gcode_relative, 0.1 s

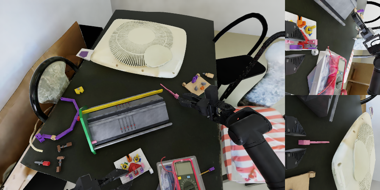R 594 -198 38, 72 48 -50, 56 -83 2, 29. L 245 124 57, 31 -81 -50, -93 -36 0, 30. Camera 142 78 750, 57 -8 -82, -13 -99 0

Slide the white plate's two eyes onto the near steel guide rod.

T1 G91 G1 X0.0 Y0.0 Z0.0 A0.0 B0.0 C0.0 S29.5
T2 G91 G1 X1.0 Y-2.2 Z-1.5 A0.0 B0.0 C0.0 S29.0
